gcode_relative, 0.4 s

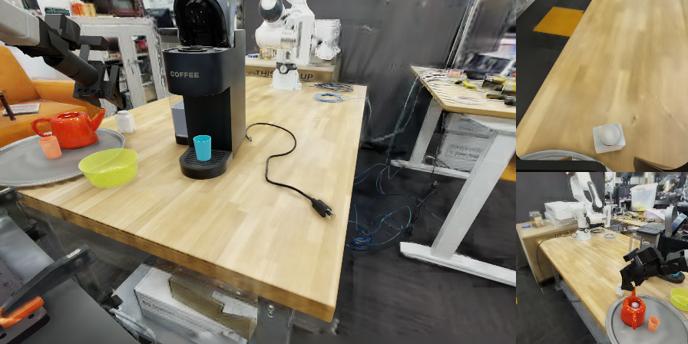R 526 345 100, 72 32 -61, 41 -91 0, 70. Camera 130 -445 323, 73 46 -51, 54 -84 2

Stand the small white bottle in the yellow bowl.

G91 G1 X0.8 Y0.1 Z0.4 A0.1 B0.0 C0.0 S70.1
